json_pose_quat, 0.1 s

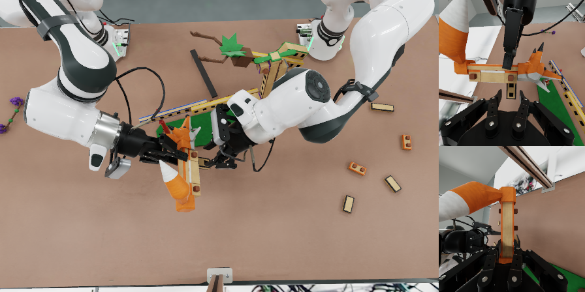R 656 -84 376, 16 78 -60, 12 -62 -78, 31. L 641 -8 353, 12 -63 -76, -99 -9 -9, 47. Camera 867 30 1046, -34 -1 -94, 2 100 -2
{"right": {"position": [0.656, -0.084, 0.376], "rotation": [0.436, -0.894, -0.020, -0.101], "gripper": 0.031}, "left": {"position": [0.641, -0.008, 0.353], "rotation": [0.200, 0.682, -0.645, 0.279], "gripper": 0.047}}

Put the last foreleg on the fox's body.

{"right": {"gripper": 0.000}, "left": {"position": [0.647, 0.020, 0.335], "rotation": [0.178, 0.673, -0.664, 0.273], "gripper": 0.058}}
